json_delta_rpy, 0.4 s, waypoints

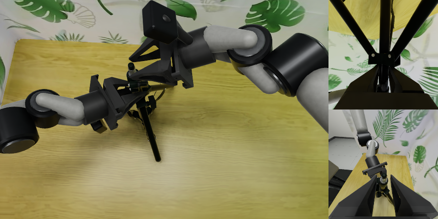R 419 -68 328, -8 90 -42, 100 10 2, 33. L 419 -59 219, 50 -76 -41, 83 55 -1, 22. Camera 227 -123 696, 30 1 -95, 2 -100 -1

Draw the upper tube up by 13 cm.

{"right": {"position": {"x": -0.5, "y": 7.5, "z": 0.4}, "rotation": {"roll": -1.0, "pitch": 1.7, "yaw": -0.3}, "grip": 0.00}, "left": {"position": {"x": -1.5, "y": -1.7, "z": 0.0}, "rotation": {"roll": 0.0, "pitch": -0.1, "yaw": 0.1}, "grip": 0.00}}
